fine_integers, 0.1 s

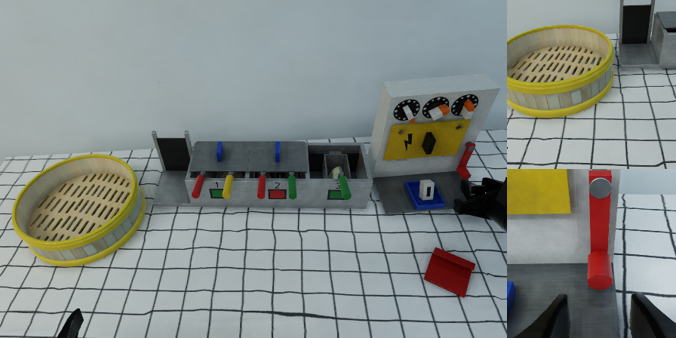R 469 -372 38, 93 3 -37, 4 -100 1, 34. L 178 292 165, 96 -2 -27, -3 -100 -2, 100. Camera 5 20 564, 71 3 -70, -1 -100 -5
46903,-37246,3809,-25868,-670,-17603,3391,17751,29169,16450,-25060,580,-18920,9980

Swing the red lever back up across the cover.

47019,-37254,3742,-25896,-671,-17571,3478,17755,29161,16456,-25067,573,-18926,9980
